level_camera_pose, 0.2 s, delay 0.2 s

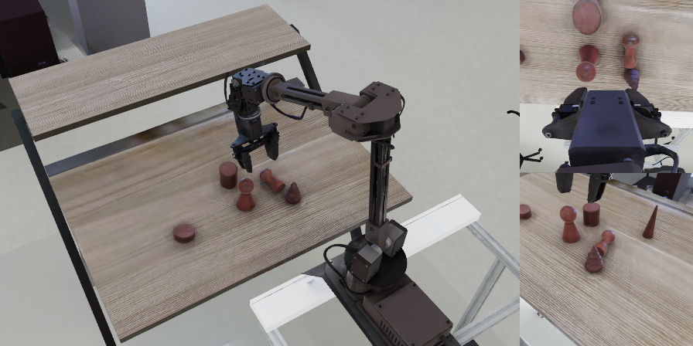R 10 750 728, 18 96 -21, 81 -2 59, 47. Camera 865, 1 74 68, 100 -2 0
R503688432518596479581498559047

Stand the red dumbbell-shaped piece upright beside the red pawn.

R509698441535584458577500564047
